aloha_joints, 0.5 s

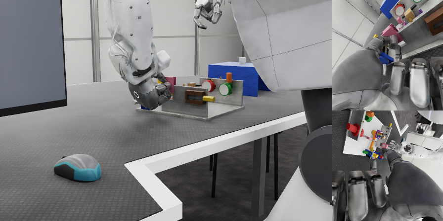R joints 126 -49 -44 77 -50 42 14, 460 -213 266, -51 41 -75, -85 -16 50, 26, tips -51 -79 195, -48 -112 195, -28 -79 94, -8 -80 88, 11 -86 81. L joints 112 -30 -74 97 52 13 2, 397 81 88, 9 -100 -3, -3 2 -100, 19, tips -47 85 188, -47 115 190, -26 85 90, -5 87 85, 13 92 75. Camera -397 926 251, 67 -72 -20, -73 -68 0
[1.947, -0.527, -1.284, 1.687, 0.908, 0.225, 0.037, 0.19, -0.047, 0.085, 0.188, -0.047, 0.115, 0.190, -0.026, 0.085, 0.090, -0.005, 0.087, 0.085, 0.013, 0.092, 0.075, 2.206, -0.853, -0.773, 1.348, -0.870, 0.737, 0.246, 0.27, -0.051, -0.079, 0.195, -0.048, -0.112, 0.195, -0.028, -0.079, 0.094, -0.008, -0.080, 0.088, 0.011, -0.086, 0.081]

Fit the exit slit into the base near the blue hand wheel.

[1.917, -0.518, -1.279, 1.663, 0.904, 0.232, 0.046, 0.02, -0.047, 0.084, 0.189, -0.047, 0.115, 0.190, -0.026, 0.085, 0.090, -0.005, 0.087, 0.085, 0.013, 0.092, 0.075, 2.206, -0.853, -0.773, 1.348, -0.870, 0.737, 0.246, 0.29, -0.051, -0.080, 0.195, -0.048, -0.112, 0.195, -0.028, -0.079, 0.094, -0.008, -0.080, 0.088, 0.011, -0.086, 0.081]
